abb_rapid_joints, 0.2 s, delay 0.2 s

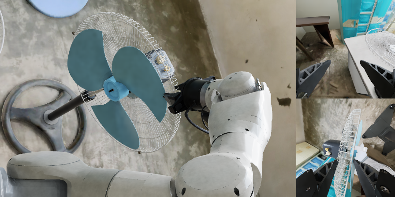R joints 108 -60 -153 -96 -104 1 -53, 214 -601 429, 36 -6 -93, -48 84 -24, 42. L joints 99 -80 -111 -101 10 33 -40, 459 318 120, 80 -19 -57, -25 -97 -3, 82. Camera -20 4 1150, 23 -57 -79, -16 -82 55
T_ROB_R: MoveAbsJ [107.9,-60.1,-153.0,-96.4,-104.1,1.2,-52.8], vmax, fine, tool0;
T_ROB_R: g_MoveTo 41.9;
T_ROB_L: MoveAbsJ [99.2,-79.8,-111.4,-101.3,10.4,32.5,-40.0], vmax, fine, tool0;
T_ROB_L: g_MoveTo 82.4;

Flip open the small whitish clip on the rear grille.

T_ROB_R: MoveAbsJ [104.3,-71.6,-149.3,-102.4,-103.7,-5.4,-52.9], vmax, fine, tool0;
T_ROB_R: g_MoveTo 28.2;
